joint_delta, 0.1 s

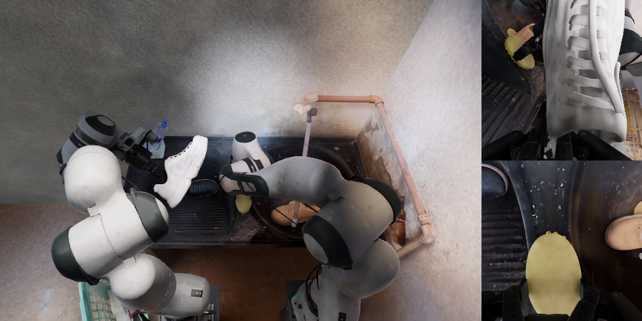R joints -109 -2 141 -137 9 131 31, 380 10 27, -15 2 -99, -11 -99 0, 65. L joints -7 -2 32 -118 -32 66 73, 349 252 245, -43 -75 -50, -49 -27 83, 13. Camera -132 36 1102, 55 -2 -84, -5 -100 -1

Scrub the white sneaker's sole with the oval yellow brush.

R500501501497500502502460 L499501503503499499499487
